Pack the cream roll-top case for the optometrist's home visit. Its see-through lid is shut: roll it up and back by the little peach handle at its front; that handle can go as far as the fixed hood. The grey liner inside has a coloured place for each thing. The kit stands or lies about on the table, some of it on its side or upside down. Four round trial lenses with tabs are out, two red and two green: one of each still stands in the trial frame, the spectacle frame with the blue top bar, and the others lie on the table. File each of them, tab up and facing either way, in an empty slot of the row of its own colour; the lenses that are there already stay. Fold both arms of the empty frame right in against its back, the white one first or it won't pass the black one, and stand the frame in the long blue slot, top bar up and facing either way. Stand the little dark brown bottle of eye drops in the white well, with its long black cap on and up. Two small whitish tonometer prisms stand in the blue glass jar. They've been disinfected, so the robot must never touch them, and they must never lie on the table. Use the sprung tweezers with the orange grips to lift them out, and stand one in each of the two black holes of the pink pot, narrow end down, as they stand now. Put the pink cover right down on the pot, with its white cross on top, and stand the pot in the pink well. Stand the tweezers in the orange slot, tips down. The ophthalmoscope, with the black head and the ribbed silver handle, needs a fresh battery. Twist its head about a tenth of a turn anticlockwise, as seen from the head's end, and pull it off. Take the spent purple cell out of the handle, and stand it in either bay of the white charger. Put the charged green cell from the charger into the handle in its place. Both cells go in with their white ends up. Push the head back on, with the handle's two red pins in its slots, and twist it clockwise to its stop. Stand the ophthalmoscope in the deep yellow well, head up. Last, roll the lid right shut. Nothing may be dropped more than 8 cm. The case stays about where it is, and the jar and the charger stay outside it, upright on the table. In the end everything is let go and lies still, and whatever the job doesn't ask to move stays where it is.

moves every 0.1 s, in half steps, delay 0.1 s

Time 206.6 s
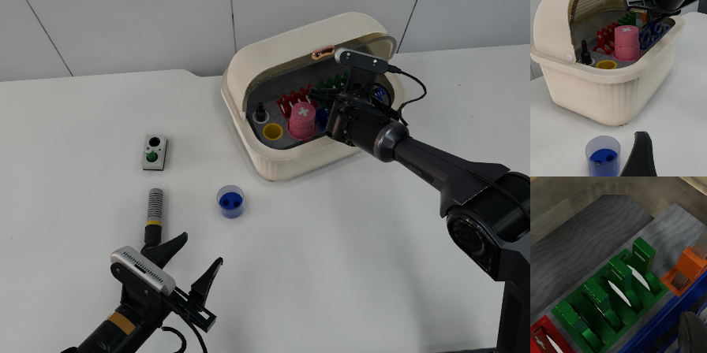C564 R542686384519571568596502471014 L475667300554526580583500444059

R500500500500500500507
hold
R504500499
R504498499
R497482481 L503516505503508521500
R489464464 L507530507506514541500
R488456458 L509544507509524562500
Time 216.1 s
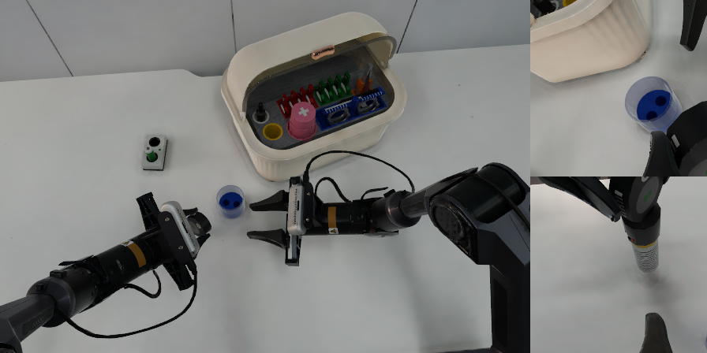C564 R491701324404528504504501600048 L471691320557556560548538420042

R498496500 L556436532482490427490
L548442529486494439490
L543446524489498448490
L528454518497500465490
L519462511501500478490
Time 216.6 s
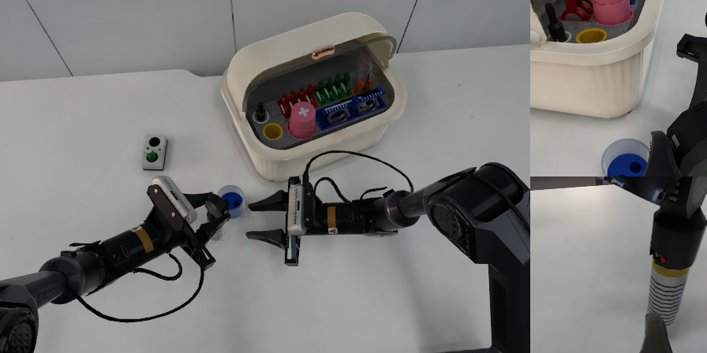C564 R490701324404526503503501600048 L479685325570540559563504422042

L513468508506502487490
L511470506508502489490
L511470506508502489490
L511470506507502491490
L509474507507502493490
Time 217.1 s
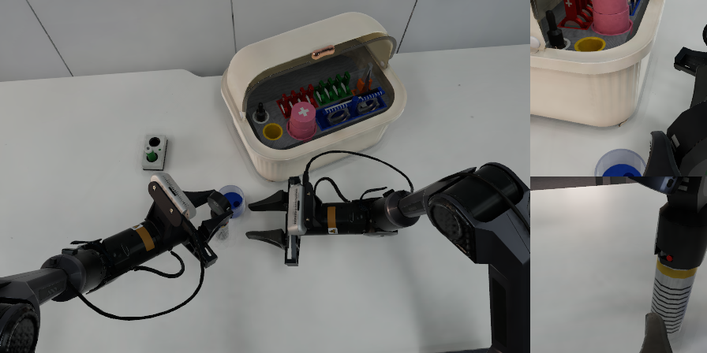C564 R490701324404526503503501600048 L480684325572538559563500423042

L507482505505500495490
L504488503
L502492500
hold
hold
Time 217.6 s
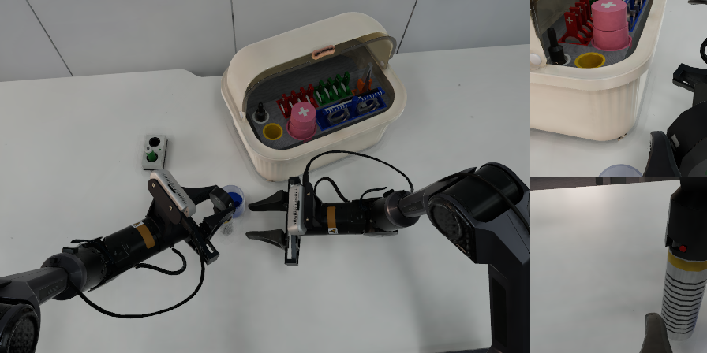C564 R490701324404526503503501600048 L481681326573534559563500422042

hold
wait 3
R483506504 L498500502498510500490
R469512508 L496498501498520500490
R458516508 L496498501498528500490
R457518506 L496502497496530499490
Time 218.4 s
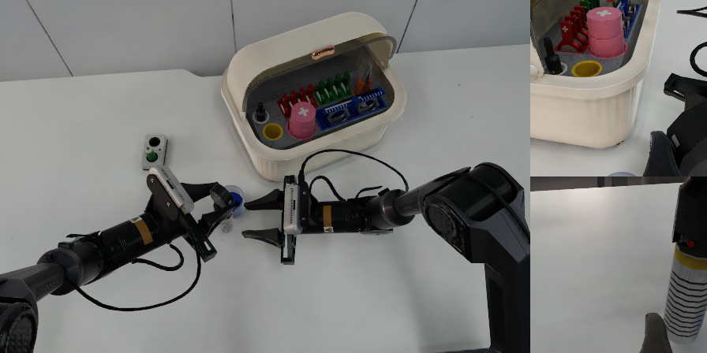C564 R487701324403525502501500600048 L481679327577533555558500419042

R471516506496504497500 L497506495496522499490
R475514507496506497500 L499508496496512501490
R479512507496506497500 L499510496498506502490
R479512507 L496510499
R483510506 L496510499
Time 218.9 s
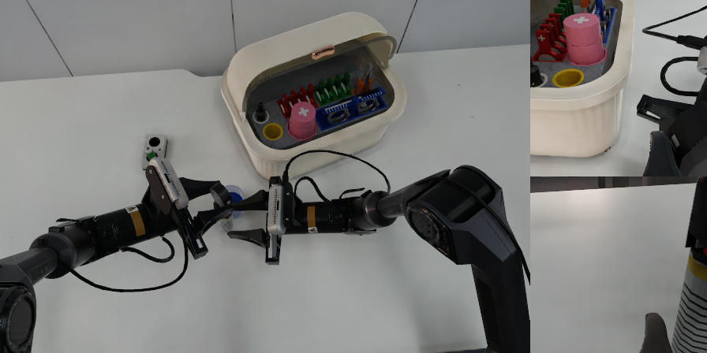C564 R481703325403525502502500600048 L481679326582533546549500413042

R485510506 L496508501
R485512506 L496508499
R483512506 L498504500
R483512504
R489508505
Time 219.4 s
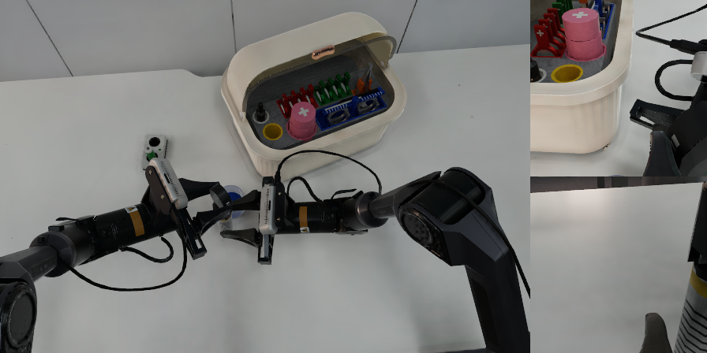C564 R478704325403525502502500600048 L481680326583534545548499413042

R493508503
R497506504
R499508504
R499508504
R499506504
R499504504
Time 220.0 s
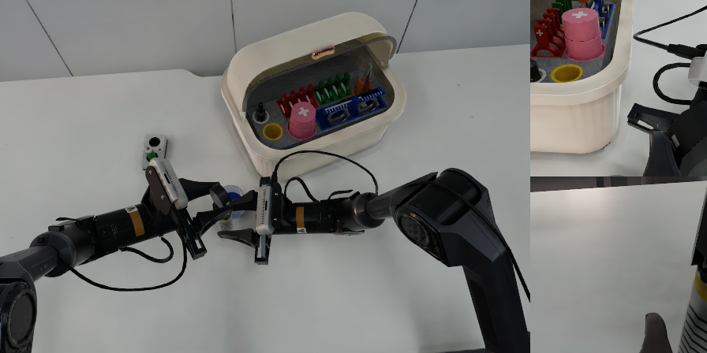C564 R477705325403525502502500600048 L481680326583534545548499412042

hold
hold
hold
hold
R500500500500500500491
R500500500500500500491
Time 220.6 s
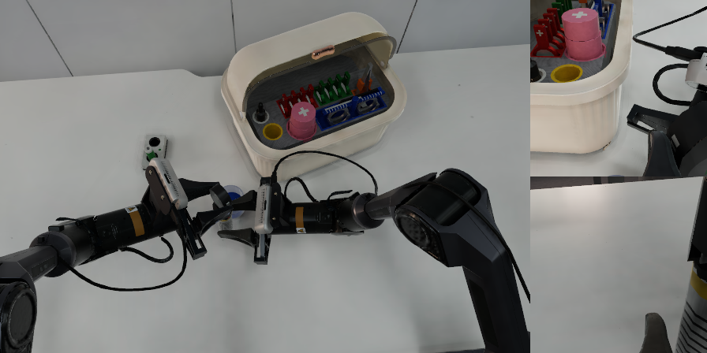C564 R477705325404526503504501600046 L481680326583534545548499412042

R500500500500500500482
R500500500500500500482
R500500500500500500485
R500500500500500500489
R500500500500500500491
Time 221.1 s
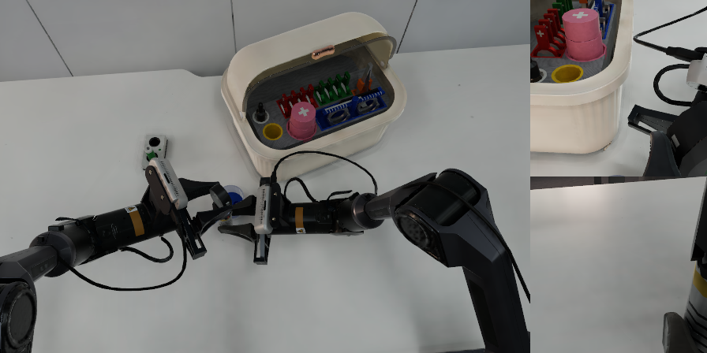C564 R477705325404526503503501600029 L481680326583534545548499412042

R500500500500500500491
hold
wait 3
L500500500500488500490
L502500500500476498490
L500500502500466500490
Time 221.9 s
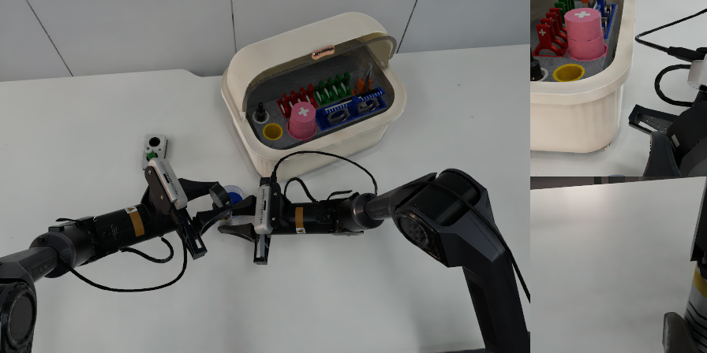C564 R477705325404526503503501600029 L481680326581533548551499414042

L498500502500462500490
L498500502500462500490
L498498502502462500490
L498498502502462502490
L500498500500462502490
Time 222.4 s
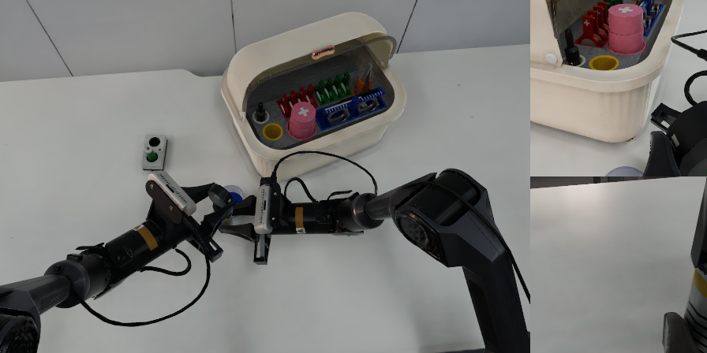C564 R477706326404527503504501600029 L481680327567533567571499430042

L498498500500464500490
L498498498500464500490
L498498498500466500490
L498498498500466500490
L498498498500478500490
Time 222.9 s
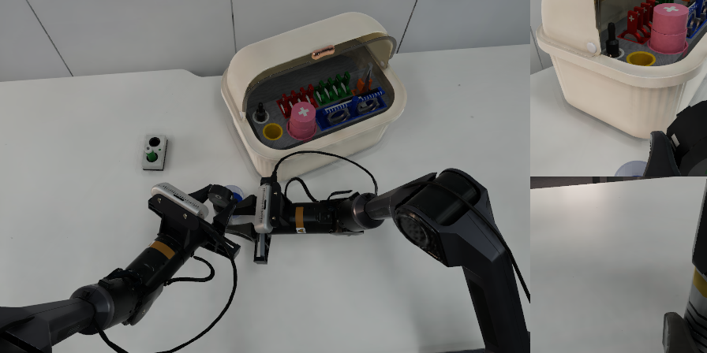C564 R477706326404527503504502600029 L480680327547533582587500450042

L499498496500488502490
L501498496
L503498496
L501498496
L501498496
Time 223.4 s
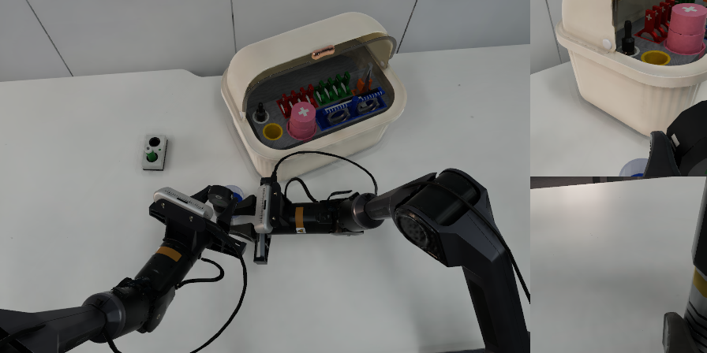C564 R477706326404527503504502600029 L480680327541533585590500457042

L501498496
hold
hold
hold
hold
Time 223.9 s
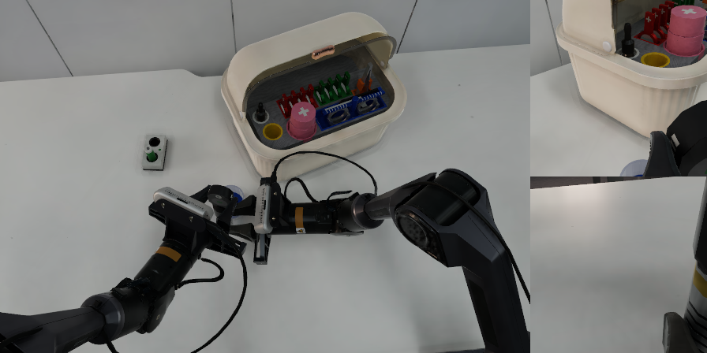C564 R477706325404527503504502600029 L480679327540533585590500457042

L500496498498502500490
L500492500
L500488500498504500490
L500488502498506500490
L502492502
L502496502
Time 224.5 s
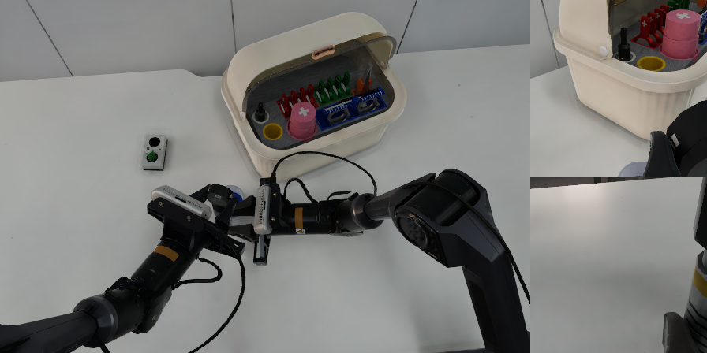C564 R477706325404527503504502600029 L480677326542533584589500455042

hold
L499502506
L499502506
L499502506
L497502504
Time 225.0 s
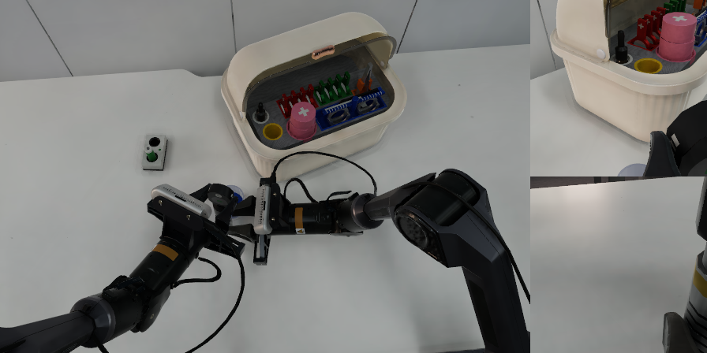C564 R477706325404527503504502600029 L480676327543533584589500454042

L498504502
L500504500
hold
hold
L500478500
L502454498
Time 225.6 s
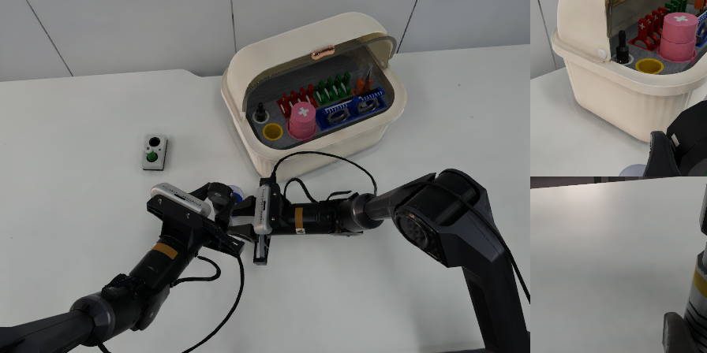C564 R477706325404527503504502600029 L480676327543533584589500454042

L498442502
L493440505504498501490
L466450529510492501490
L442456552514486502490
L415466583516480502490
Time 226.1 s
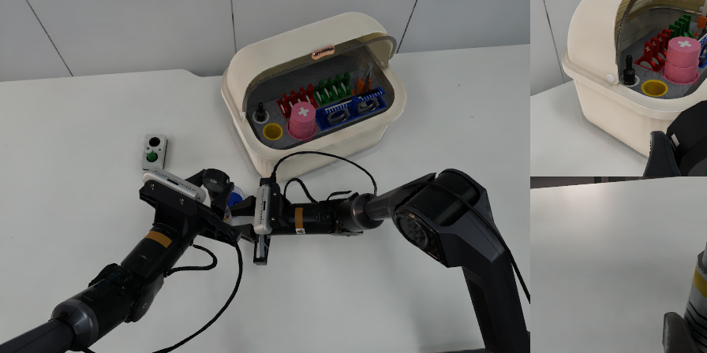C564 R477706325404527503504502600029 L477667330541532586590501457042

L403476601518478503490
L397496613514480502490
L397506615512484502490
L399522611510488501490
L400534607508490501490
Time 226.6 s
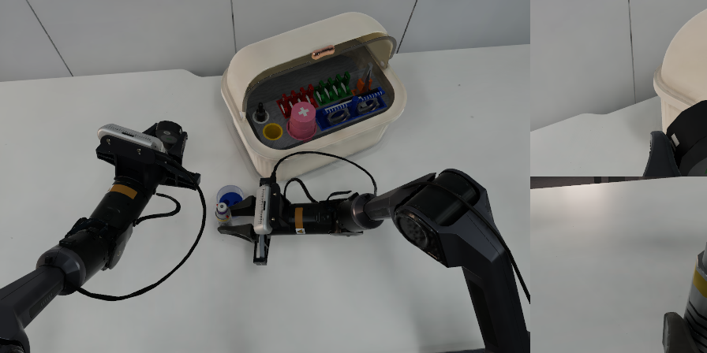C564 R477706325404527503504502600029 L456666352526526593596506471042

L401552597504494501490
L401562589502496498490
L401576573500498498490
L400586561499498496490
L403594543497500495490
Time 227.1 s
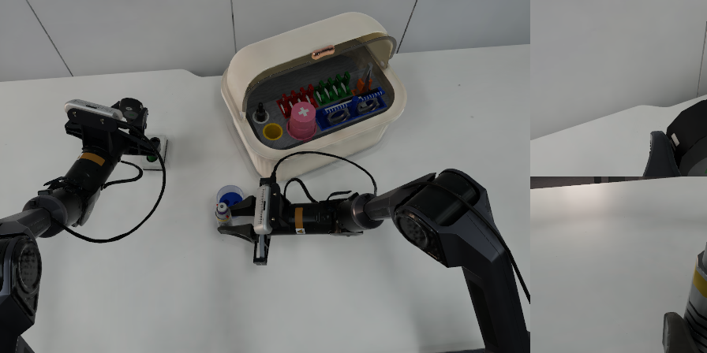C564 R477706325404527503504502600029 L433681371521528594597506477042

L405600531495500493490
L421592517495500493490
L436582507495500491490
L465564503
L486550502
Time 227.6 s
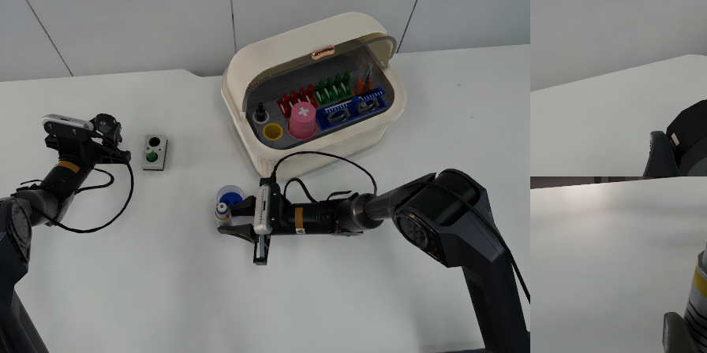C564 R477706325404527503504502600029 L415704376520533592598501479042

L500524502
L504502503506502501490
L503488505506500501490
L503486505506500501490
L503486505506500501490
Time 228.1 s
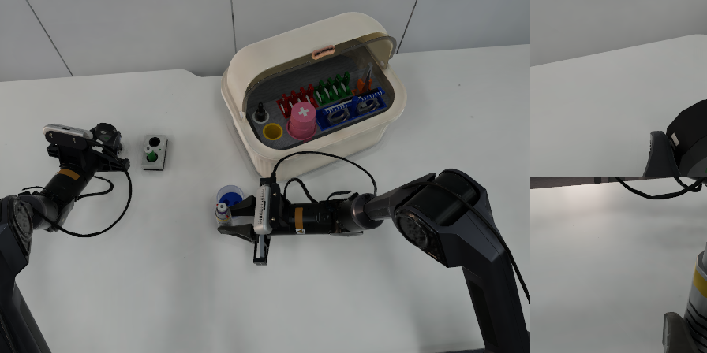C564 R477706325404527503504502600029 L414710375520534592598499479042

L501486504506500501490
L501488504
L502490502
L502492502
L502496500
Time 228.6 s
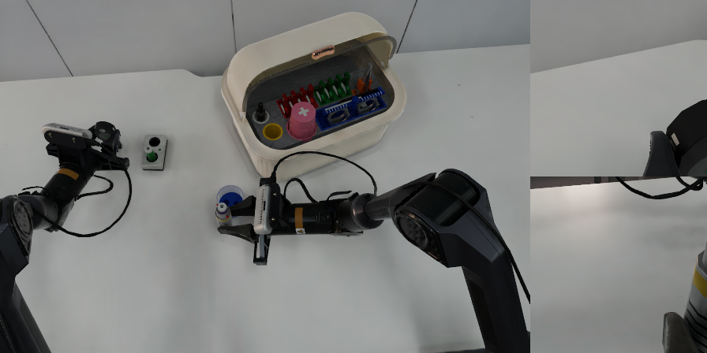C564 R477706325404527503504502600029 L413709376520532592598500479042

L502496500
L502496500
hold
hold
hold
hold
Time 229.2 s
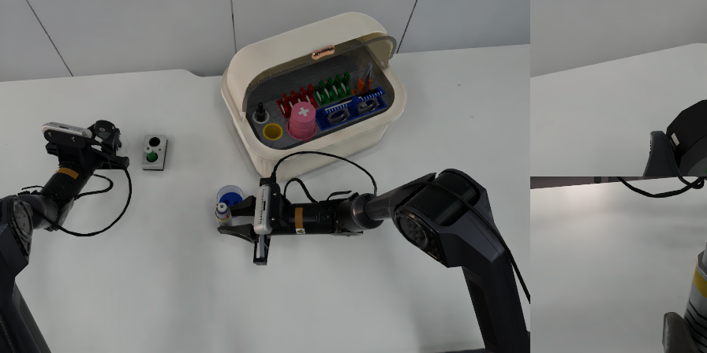C564 R477706325404527503504502600029 L414708376520532593598500479042

L504506501
L506510501
L506514501500502498490
L504518503
L502522502
L502522500
L500518500
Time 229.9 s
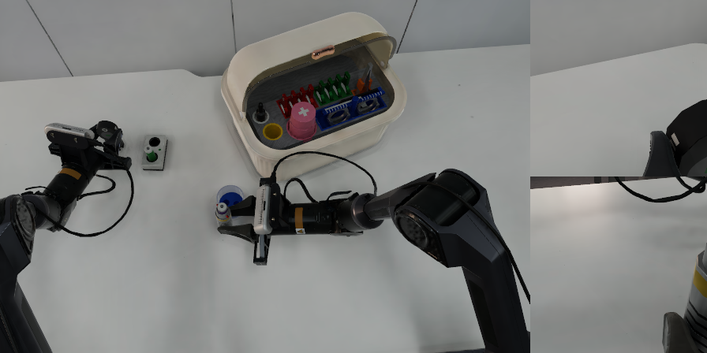C564 R477706325404527503504502600029 L415710377521531593598499478042

L500514500
L500510502
L500508502
L500508502
L500510500
L500508500
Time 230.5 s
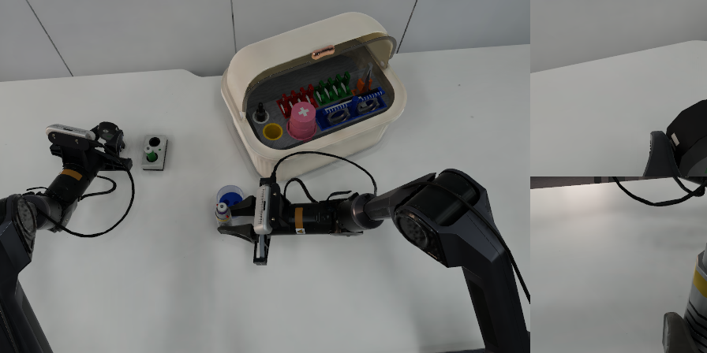C564 R477706325404527503504502600029 L415711377521531593598499478042

L500504500
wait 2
L500504500
L500506500
L500504500502500500514
L500504498500500500514
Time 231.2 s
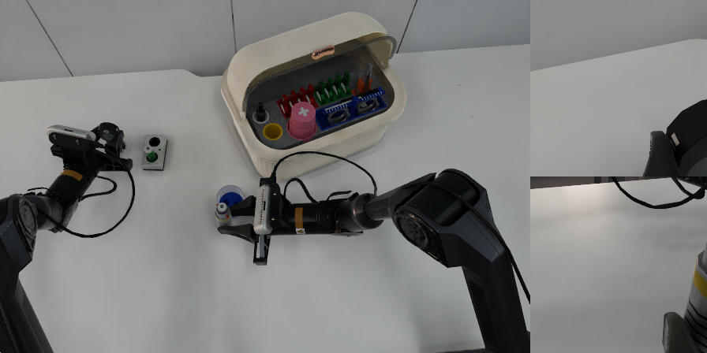C564 R477706325404527503504502600029 L415711377521531593598499478044

L500506498500500500510
L500506498
L500506498
L498504498
L492492471498500502500
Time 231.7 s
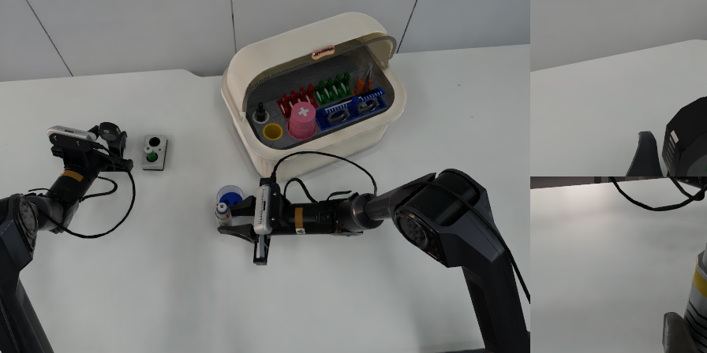C564 R477706325404527503504502600029 L415712377521530593598499478055

L486484443
L495472433484494512500
L505464436475490521500
L540446431459488533493
L568436421448486539493
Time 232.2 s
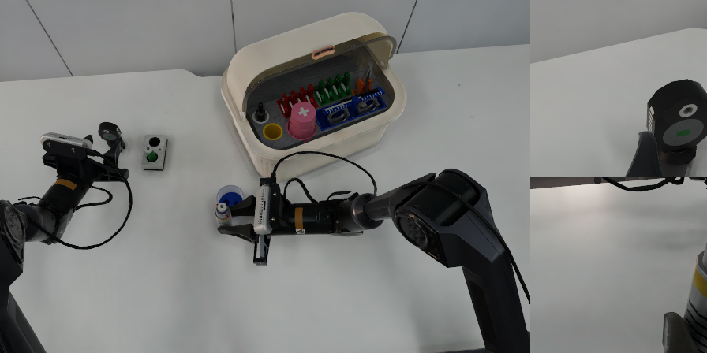C564 R477706325404527503504502600029 L415706367516539591598504481053

L595434413447494535492
L604436410452500527500
L610448411455506516495
L616456411458510510500
L618466410461516505495
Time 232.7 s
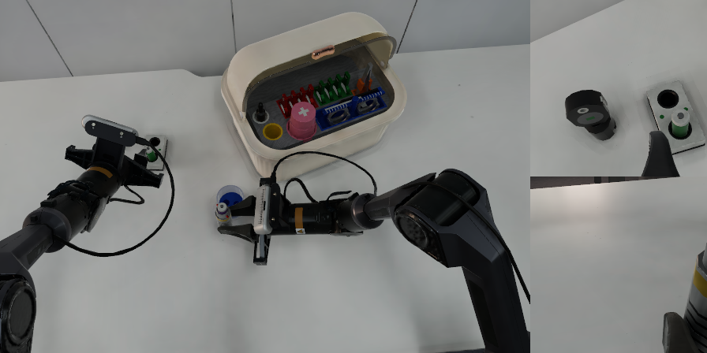C564 R477706325404527503504502600029 L437689352506566575595519476043

L620468410461520503500
L628470407460528498495
L633474402458530496500
L612482405460530498500
L598488409462526499500
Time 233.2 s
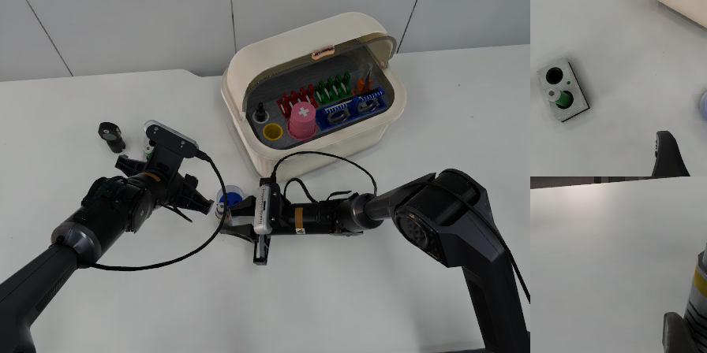C564 R477706325404527503504502600029 L464683335517582554589511455036

L573492424467522501500
L556494435473518502500
L528496458484510502500
L510498475490506501500
L500500488494502501500
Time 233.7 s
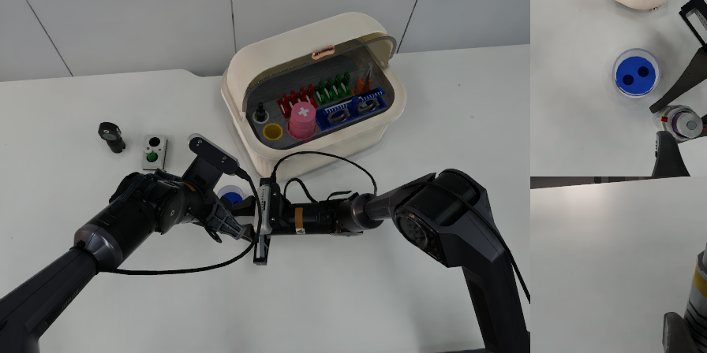C564 R477706325404527503504502600029 L477681323523590537582502443036

L497498492
L495498493
L495500493
L497500495
L496498497
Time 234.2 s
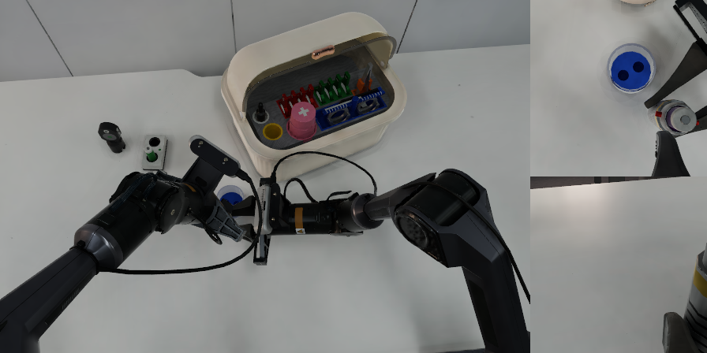C564 R477706325404527503504502600029 L478681322523591535582501442036

hold
hold
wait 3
L501514506
L504524513500498500500
L506532515
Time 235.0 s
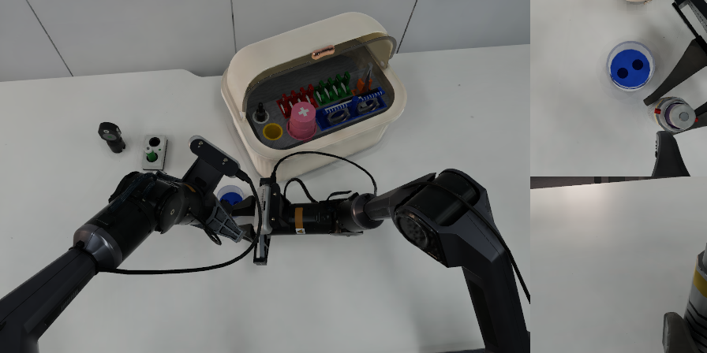C564 R477706325404527503503502600029 L477681322523591534581501442036

L506534517500496498500
L504526513
L503526510
L503528507
L503530507
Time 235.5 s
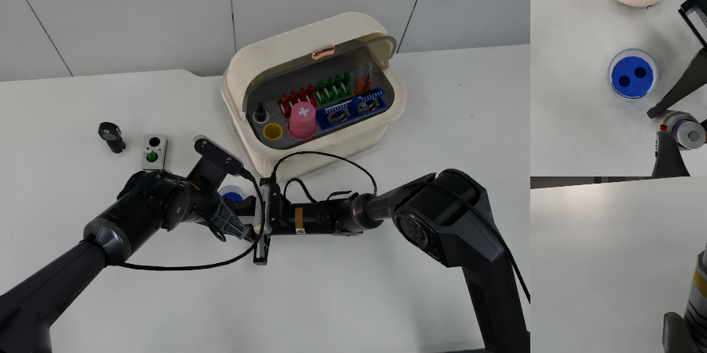C564 R477706325404527503504502600029 L479684324524591535582501443036

L503530507
L503530505
L504526503
L502520500
L500516500
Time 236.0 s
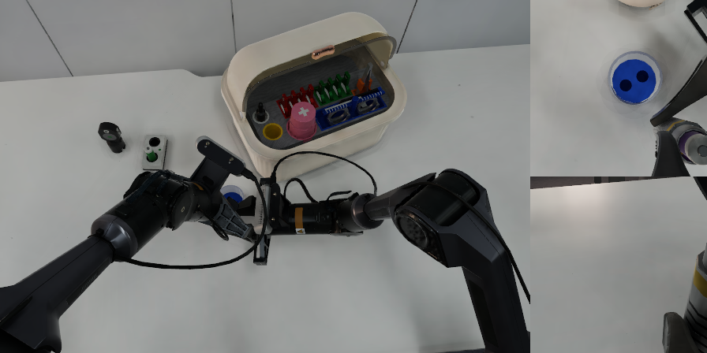C564 R477706325404527503503502600029 L479687326523591535582501443036

L498516500500500500495
L500516498500500500495
L500516498500498500490
L500512498498498500490
L498506500498500500490
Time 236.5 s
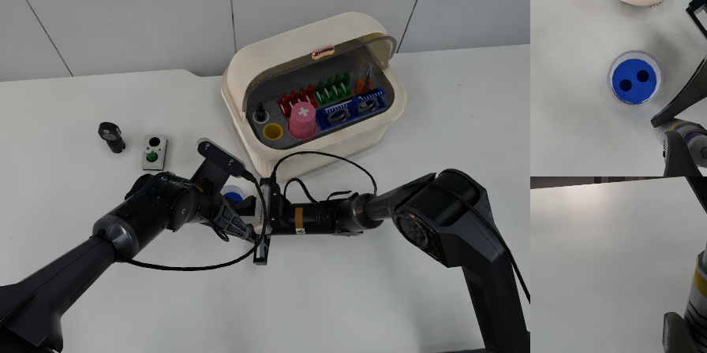C564 R477706325404527503503502600029 L479689326523590536582501443025

L500504500500500500490
L500502500500500500490
L500500500500500502492
L498500500500500502495
L498500500500500502495
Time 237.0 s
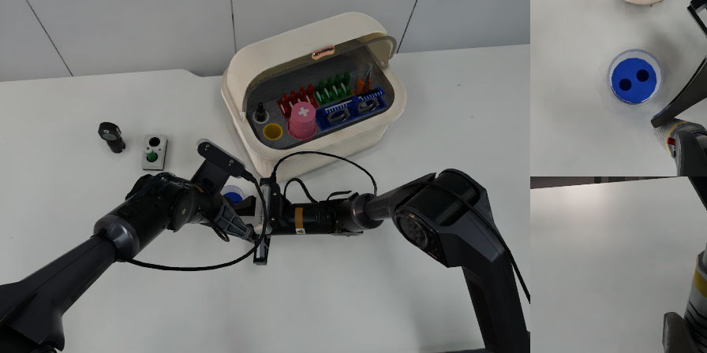C564 R477706325404527503503502600029 L479689326524591535583501444016

L500500500500500500505
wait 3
L500484500
L500468498
L498454498
L500442500
L500438498
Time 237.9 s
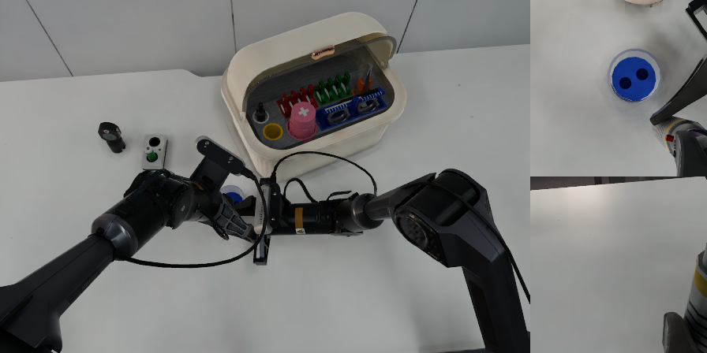C564 R476705325404526503503502600029 L479686325523591535583500444016

L500438498
L500436502
L497434506
L493438533507494497500
L487442561511488495500
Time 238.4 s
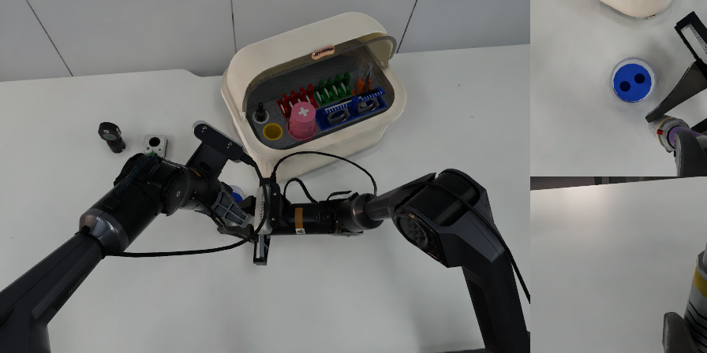C564 R476705325404526503503502600029 L479676326523591534583500444016

L472450601515480492500
L458460627517474492500
L438480639515470494500
L427494641513470494500
L413518631509468495500
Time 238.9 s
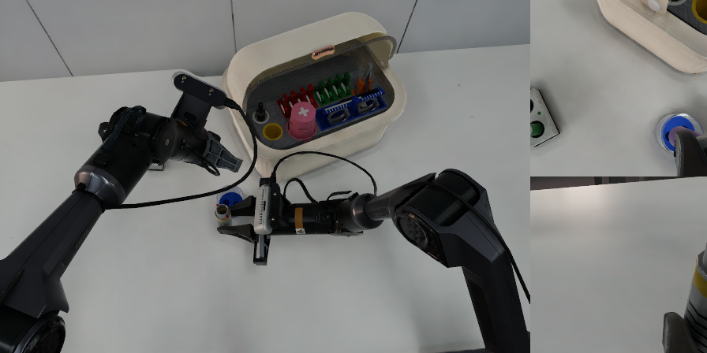C564 R476705325404526503503502600029 L472670348520587545590502456016

L402534619505468497500
L397556600500470498500
L393568586498472498500
L395580568494472499500
L397586556492474499500
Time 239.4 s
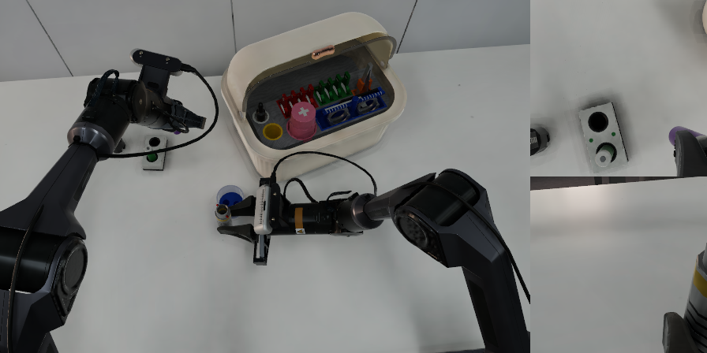C564 R476705325404526503503502600029 L451685369510588546597502476016

L415580542494478497500
L429572532496482497500
L458554524500488498500
L479542519504494499500
L494516517507496497500
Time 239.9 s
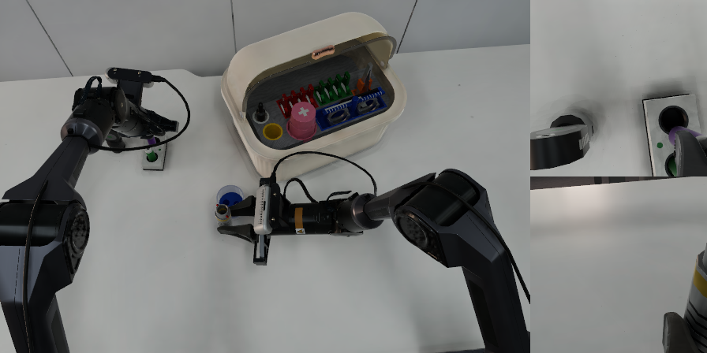C564 R477705325404526503503502600029 L436704373504592539599501489016

L498498514507498497500
L501490508507498497500
L501490508
L501490506
L501490504
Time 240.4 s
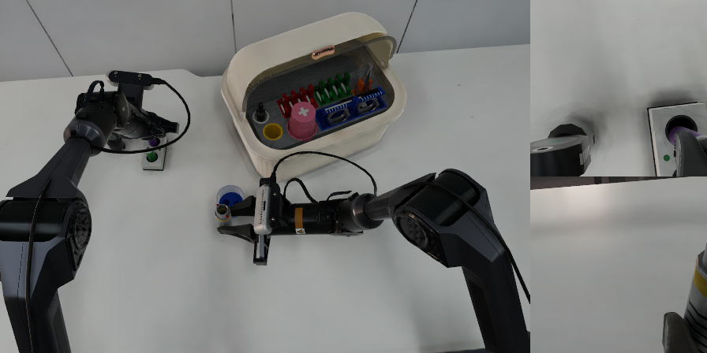C564 R477705325404527503503502600029 L436706375504591541599501489016

L501490504
L499490504
L500490502
L498492502
L498494502
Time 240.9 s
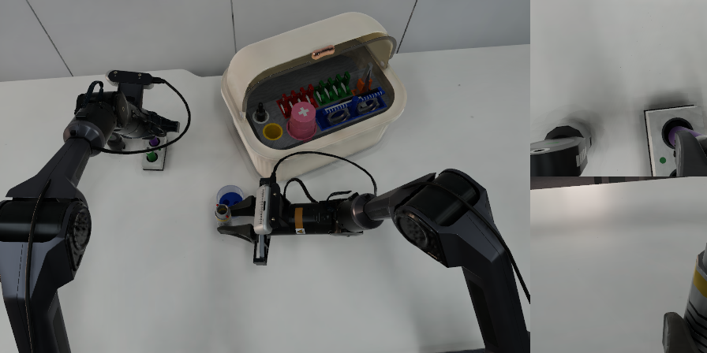C564 R477705325404527503503502600029 L436706375505591542600499490016

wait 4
L502502502
L504504503498502500500
L504508503
L504512503
L504518503
L502520502
